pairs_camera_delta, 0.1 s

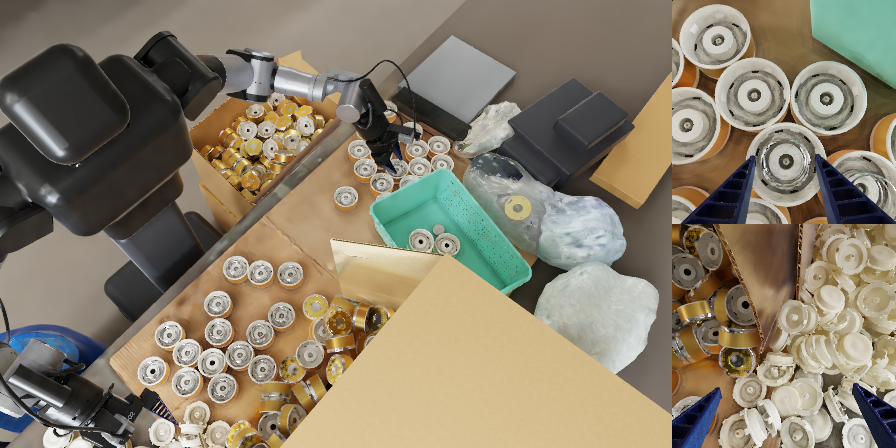R -353 445 981, 70 60 38, -45 79 -42, 103. L 185 -177 1477, 54 56 63, -37 83 -42, 50. Camera 1288, 0 -45 -89

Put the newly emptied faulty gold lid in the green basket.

L: position x=+0 y=-10 z=-19 rotation rx=+0.0 ry=-0.1 rz=+0.0 grip=+1
